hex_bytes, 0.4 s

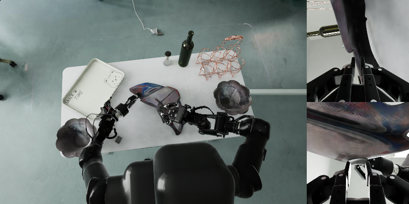R 33 1049 294, -76 50 42, -43 10 -90, 27. L -104 1091 397, 66 19 73, -23 97 -5, 14. Camera 1166, -1 95 31, 100 1 0

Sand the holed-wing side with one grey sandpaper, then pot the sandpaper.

82D75B7E6834768914FFF8068017FB8077F0808FFF
